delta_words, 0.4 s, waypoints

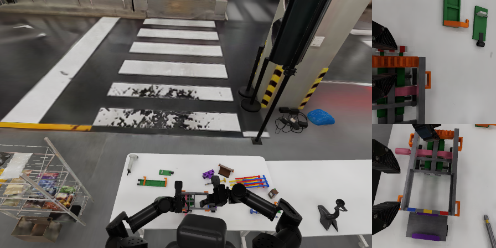R 174 1252 467, -26 96 9, 96 26 7, 47. L -9 1322 523, 0 90 44, 100 0 -1, 39. Camera 1398, 2 72 69, 100 -3 0

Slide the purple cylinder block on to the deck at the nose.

R right 22 down 4 away 57 tipaway 10 ccw 4 tipright 1 open 1 L up 6 near 3 tipaway 0 open 2
